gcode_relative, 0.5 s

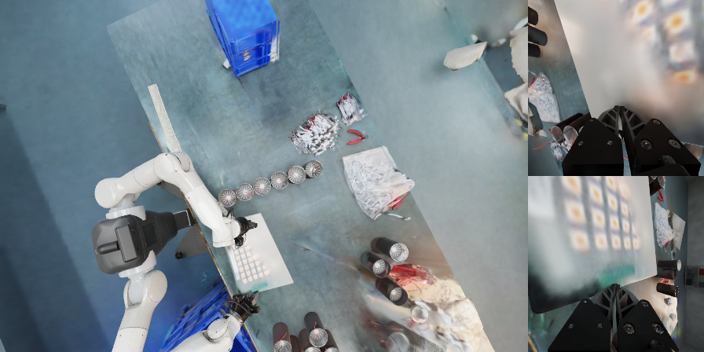R 375 -444 279, 58 10 -81, 81 -12 57, 0. L 453 -110 274, 32 -13 -94, -91 22 -34, 0. Camera 573 30 1333, 2 5 -100, 95 -32 0

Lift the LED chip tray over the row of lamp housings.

T1 G91 G1 X-0.3 Y-21.4 Z-14.7 A0.1 B0.2 C0.2 S0.0
T2 G91 G1 X-1.8 Y-22.1 Z-15.2 A0.2 B0.0 C-0.2 S0.0
